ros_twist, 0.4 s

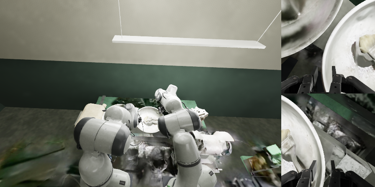R 629 -155 89, -12 17 -98, 54 -81 -21, 32. L 457 99 93, 11 -17 -98, 55 -81 20, 32. Camera -65 63 1088, 69 1 -72, 4 -100 2

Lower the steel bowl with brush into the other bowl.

right_twist: {linear: {x: 0.000, y: 0.000, z: 0.000}, angular: {x: 0.00, y: 0.00, z: 0.00}}
right_gripper: {position: 0.000}
left_twist: {linear: {x: 0.000, y: -0.001, z: -0.001}, angular: {x: 0.00, y: -0.01, z: 0.00}}
left_gripper: {position: 0.000}
